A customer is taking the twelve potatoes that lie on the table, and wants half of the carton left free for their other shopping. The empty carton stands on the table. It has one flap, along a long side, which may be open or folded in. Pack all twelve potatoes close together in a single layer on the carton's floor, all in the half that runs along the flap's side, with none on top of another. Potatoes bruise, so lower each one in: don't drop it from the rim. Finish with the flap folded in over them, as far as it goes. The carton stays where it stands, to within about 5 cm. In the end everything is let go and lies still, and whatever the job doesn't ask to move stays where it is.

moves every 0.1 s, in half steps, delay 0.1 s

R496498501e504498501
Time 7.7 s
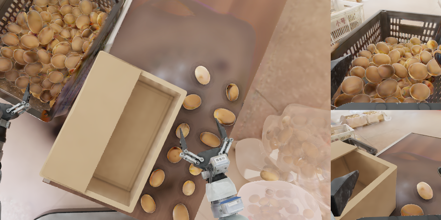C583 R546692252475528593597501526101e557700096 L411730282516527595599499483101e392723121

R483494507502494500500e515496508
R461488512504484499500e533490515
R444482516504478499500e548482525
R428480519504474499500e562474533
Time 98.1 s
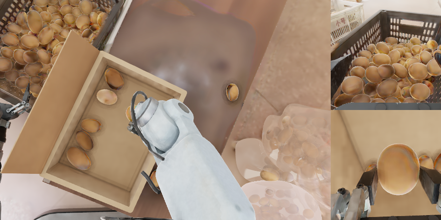C583 R501711254482598507443496418051e541571191 L411730282516527595599499483101e392723121

R457530494498510500490
R457530494498510500490
R450536501500516502490e489524534
R437542499500516502490e488532542
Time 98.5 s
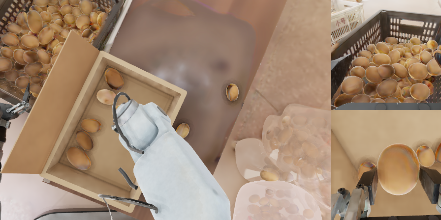C583 R491718254482598509434495425051e537574197 L411730282516527595599499483101e392723121

R457530494500510502490
R457534496500510502490
R452544503500516502490
R442552503498518502490e495552551
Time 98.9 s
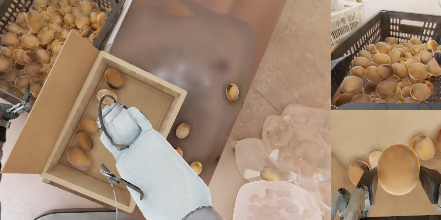C583 R482725253482598511426494433051e535579204 L411730282516527595599499483101e392723121

R462534504500512502490e522548537
R468540505501510504490
R473556510500514502490
R473564508498514502490e507566547
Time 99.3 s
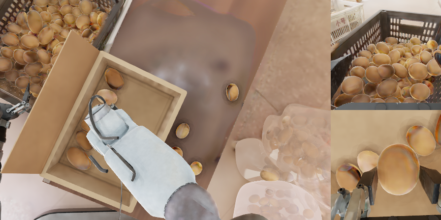C583 R476735254482597513420493440051e535588212 L411730282516527595599499483101e392723121

R481546507500510502490e525562535
R485536506500506502490
R487532508
R491530509e517542520
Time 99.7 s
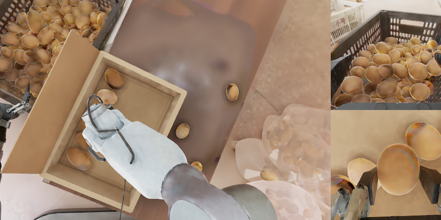C583 R473743255482597513417493444051e536598218 L411730282516527595599499483101e392723121

R495526509e527544516
R493520505
R495510505
R497508507
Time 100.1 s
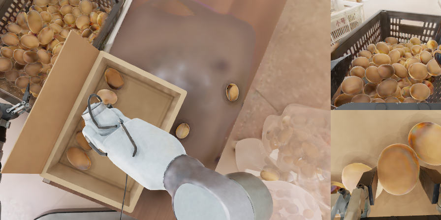C583 R473747256482597513417492444051e539604221 L411730282516527595599499483101e392723121

R497512507e519526507
R495514507e521532507
R495514505
R495508505500500502514
